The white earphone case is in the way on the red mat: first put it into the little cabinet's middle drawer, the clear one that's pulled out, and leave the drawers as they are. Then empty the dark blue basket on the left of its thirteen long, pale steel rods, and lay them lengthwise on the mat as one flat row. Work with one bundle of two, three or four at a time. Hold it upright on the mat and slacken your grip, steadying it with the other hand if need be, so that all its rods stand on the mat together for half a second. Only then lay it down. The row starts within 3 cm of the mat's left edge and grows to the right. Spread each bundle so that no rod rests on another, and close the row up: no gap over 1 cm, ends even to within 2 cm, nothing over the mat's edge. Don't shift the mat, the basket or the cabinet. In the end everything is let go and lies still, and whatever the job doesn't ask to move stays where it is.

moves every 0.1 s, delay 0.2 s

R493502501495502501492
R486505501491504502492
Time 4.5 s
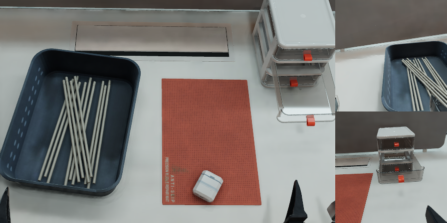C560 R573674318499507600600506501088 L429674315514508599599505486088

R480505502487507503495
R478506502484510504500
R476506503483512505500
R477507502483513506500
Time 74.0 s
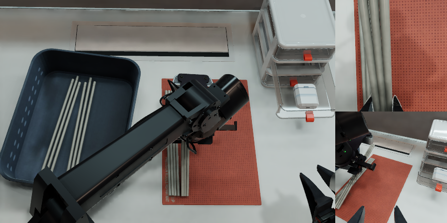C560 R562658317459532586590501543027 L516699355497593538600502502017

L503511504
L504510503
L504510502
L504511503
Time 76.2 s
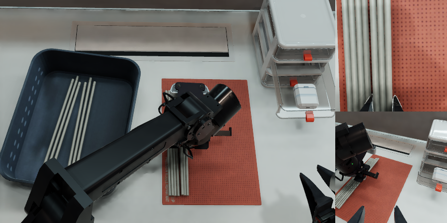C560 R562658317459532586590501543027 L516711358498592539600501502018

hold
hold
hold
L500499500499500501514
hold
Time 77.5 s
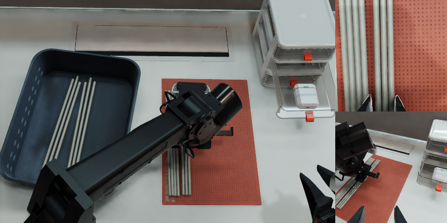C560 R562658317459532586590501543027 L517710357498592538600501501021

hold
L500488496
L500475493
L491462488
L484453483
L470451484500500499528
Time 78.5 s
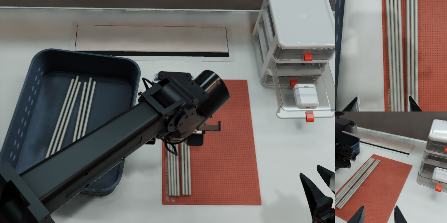C560 R562658317459532586590501543027 L505689350498593536600501502047

L475498498493503500500
L476496500493504499500
L472498501491504499500
L463500503489504500500
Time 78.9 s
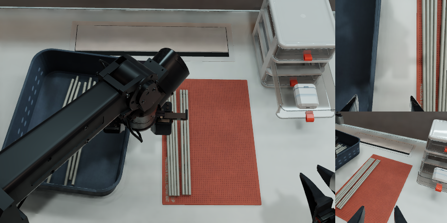C560 R562658317459532586590501543027 L492687351498596527600502500049

L472499502492503501500
L475499500492504500500
L474498500491505499500
L468500502490504499500
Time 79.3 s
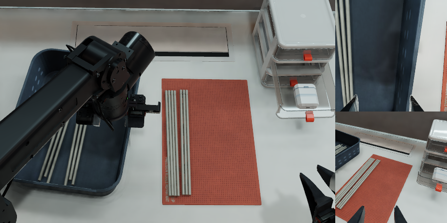C560 R562658317459532586590501543028 L480688353498599516600502498049

L472501503492503500500
L480502500493504500500
L486501498494504499500
L488501499494503499500
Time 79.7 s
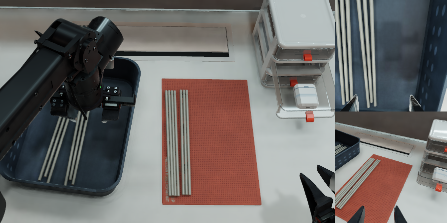C560 R562658317459532586590501543028 L469687354499600507600502495049

L489501500495502500500
L491501499496502500500
L493501498496502499500
L494500499497501499500
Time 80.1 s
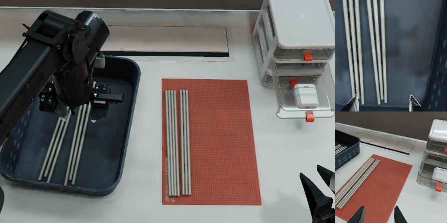C560 R562658317459532586590501543028 L464687355499600501600501492049

L493501499497501499500
L494501498497502499500
L496501498497502499500
L499500498
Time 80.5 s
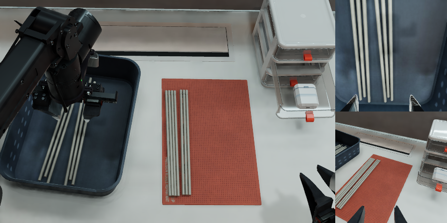C560 R562658317459532586590501543028 L461687355499600499600501492049

L501500498
L502500498
L502501498
L501501498
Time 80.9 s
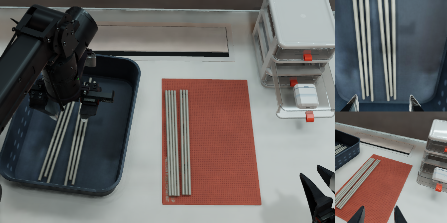C560 R562658317459532586590501543028 L460687355499600497600501491049

hold
hold
hold
hold
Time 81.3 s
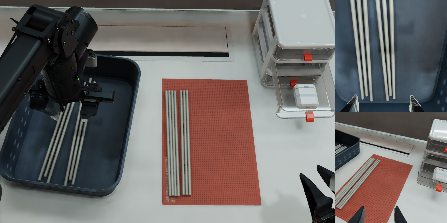C560 R562658317459532586590501543028 L460687355500600497600500490049

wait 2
L501513506500499500484
L502525513500499500484
L503535516501498500490
L502533514
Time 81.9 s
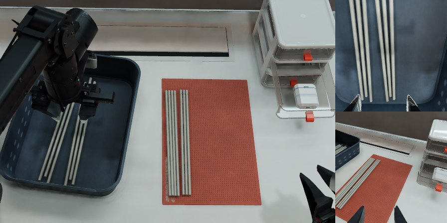C560 R562658317459532586590501543028 L460690356500600496600500490039

L502526512
L502520510
L501517507
L501514504
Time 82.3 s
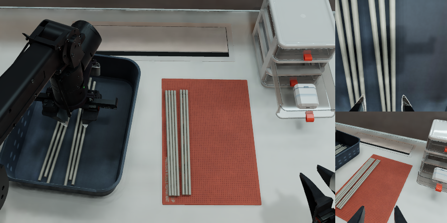C560 R562658317459532586590501543028 L461702359500600496600500492034

L501512503
L501510503
L501509503
L500509502
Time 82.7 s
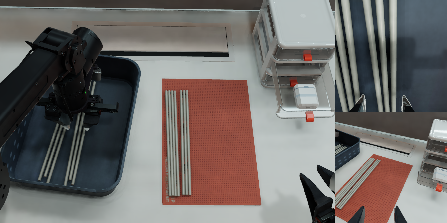C560 R562658317459532586590501543028 L461707360500600496600500492034

L500508502
L500508502
L501505503
L501503502
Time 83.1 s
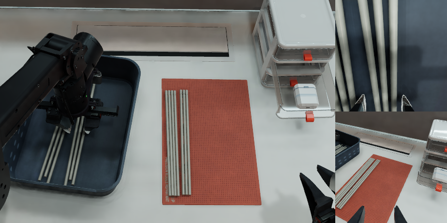C560 R562658317459532586590501543028 L461710360500600496600500492034

L501500502
L500500502
hold
hold
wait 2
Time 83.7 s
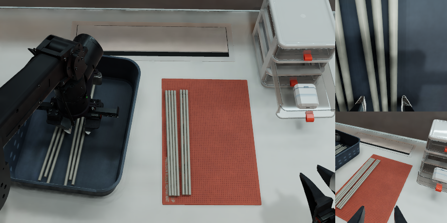C560 R562658317459532586590501543028 L461711360500600496600500492034

L500500500500500500465
L500501500500500500465
L500502500500500500479
L500501500500500500482
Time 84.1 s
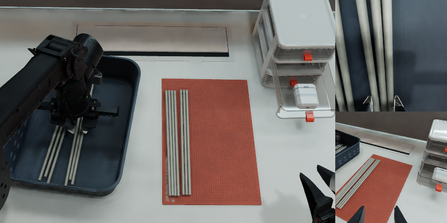C560 R562658317459532586590501543028 L461711360500600496600500492019

L500501500500500500482
L500501500500500500482
hold
hold
L500500500
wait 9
L501487501503501499490
L502473501507502499490
L503460501510503499490
L504451504512503498490
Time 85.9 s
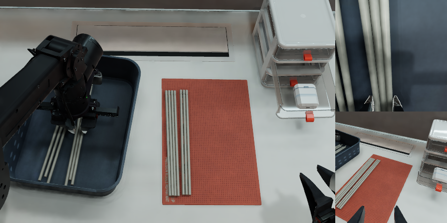C560 R562658317459532586590501543028 L461710360500600497600499492018

L505451504513503498490
L502469502508502499490
L501469501508502499490
L503463501510503499490
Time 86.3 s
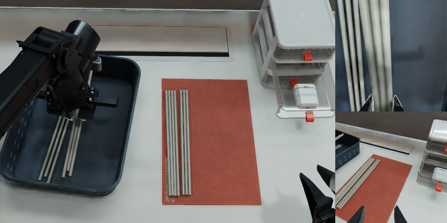C560 R562658317459532586590501543028 L462696361503599510599499488018

L503452502513503499490
L503464502510502499490
L508468501510503497490
L513465499512505496490
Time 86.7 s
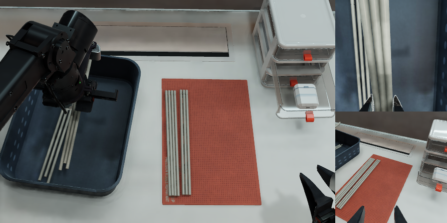C560 R562658317459532586590501543028 L463685361504598520599499485018

L515459500514505495490
L525463499515507493490
L532473497515508492490
L529481498512507493490
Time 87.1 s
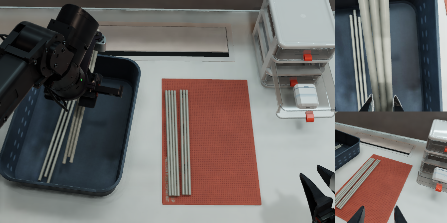C560 R562658317459532586590501543028 L467675360510595531598497480018

L532479499513507491490
L534477498515508490490
L528478498513507492490
L532476498514508491490
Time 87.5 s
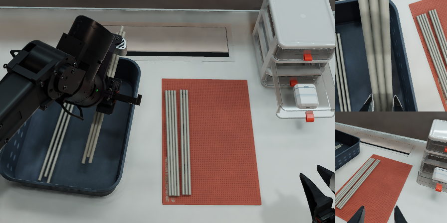C560 R562658317459532586590501543028 L478672357520589541595493470018

L535477496515509489490
L528479498513507491490
L531476497514508490490
L534474495516509488490
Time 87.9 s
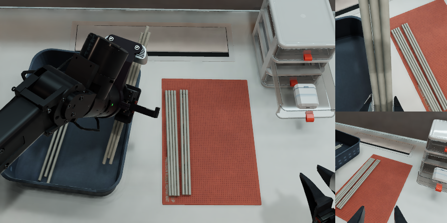C560 R562658317459532586590501543028 L489669354531581549591490459018

L526476497513506490490
L530474496514507489490
L533474493516509488490
L526477496513507490490
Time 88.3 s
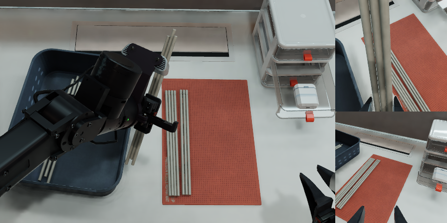C560 R562658317459532586590501543028 L499666351543572554585487449018

L529474494514508489490
L531473493517509487490
L536472489519511486490
L540470487520512484490
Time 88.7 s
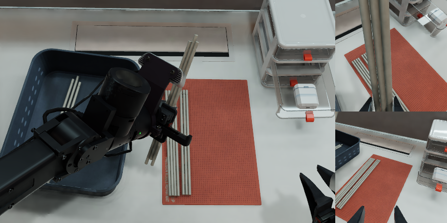C560 R562658317459532586590501543028 L507664348554561558579487440018

R491503501503498501500 L538470487520512484490
R482506502507497502500 L536470487520512484490
R475509505512497503500 L535473487519512484490
R472508507515498504500 L534476486519512484490
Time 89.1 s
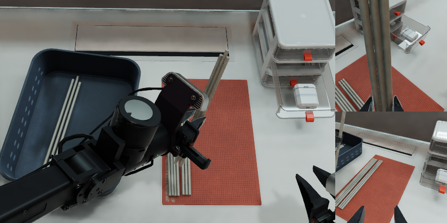C560 R559660317457530585589501545028 L520662343569542559568490427018

R471506507516498505500 L528488485519511483490
R472503508517499505500 L521497485519510482490
R479499511514500505500 L509507489516506483490
R486496512510501504500 L501508493512503485490
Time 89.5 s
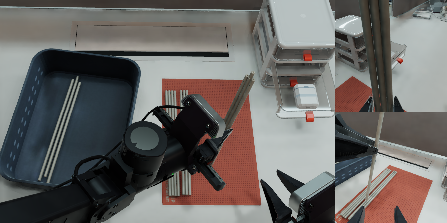C560 R546666318449516585585497552028 L531663337582521554555495417018

R491492511508502503500 L497503496510501487490
R492494509507501502500 L498498497509501488490
R497495506505501502500 L499490499507501490490
R498495506503502501500 L500490500505500492490
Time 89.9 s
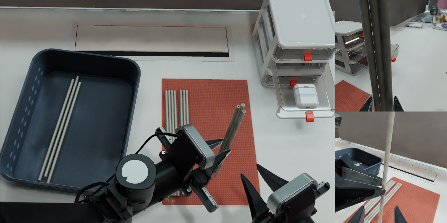C560 R540667321447506585585494553028 L531674334585507552552498415018

R497495508 L501492500505500494490
R497496509 L501496500504500495490
R498494507503501501500 L501495500503500495490
R499493506503501501500 L501492500504500495490
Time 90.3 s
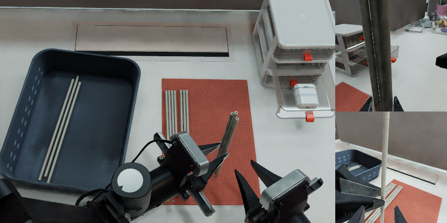C560 R538668323448505585585494552028 L530677334586503552552498414018

R499494506 L501491500504500495490
R498494506 L501492501504500495490
R498494506 L501493501503500495490
R500494505 L501492500503500495490
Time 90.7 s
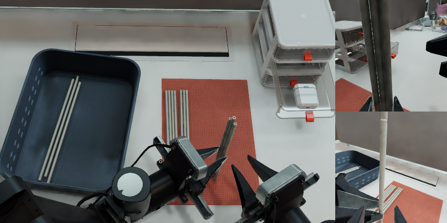C560 R537668325448504585585494553028 L530680334586502552552499414018

R501495503 L501491500502500496490
R501495501 L501491501502500497490
R502495501 L501491501502500497490
R502496502 L501492501502500497490
